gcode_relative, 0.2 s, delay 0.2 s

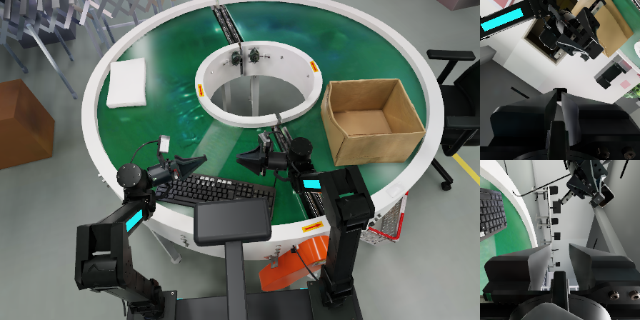R 374 -19 219, 16 99 2, 0 -2 100, 24. L 331 94 287, 29 -95 9, 75 17 -64, 4. Camera -143 -8 961, 57 -1 -82, -6 -100 -3

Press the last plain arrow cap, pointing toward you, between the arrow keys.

T1 G91 G1 X0.2 Y8.3 Z0.5 A1.4 B-0.1 C3.3 S24.3
T2 G91 G1 X14.5 Y-15.8 Z-19.5 A0.0 B15.7 C-4.1 S0.0
